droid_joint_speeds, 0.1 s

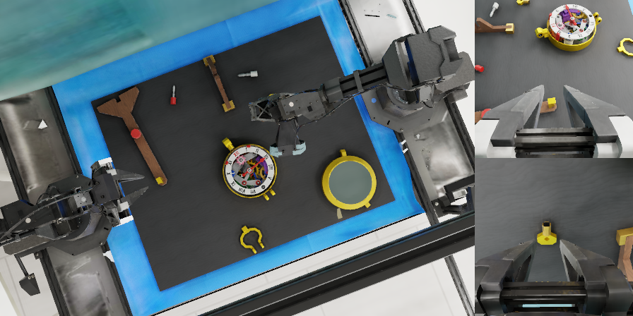R joints -7 8 30 -13 52 -77, 79 -133 64, 18 -2 -98, 21 98 2, 24. L joints 1 -65 69 -2 32 2, 2 247 202, 0 -81 -58, -100 -1 1, 22. Camera -108 43 1361, 7 -2 -100, -35 -94 0

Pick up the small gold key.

[-0.06, 0.21, 0.05, -0.04, -0.26, 0.02, 0.56, 0.00, 0.00, 0.00, 0.00, 0.00, 0.00, 0.60]
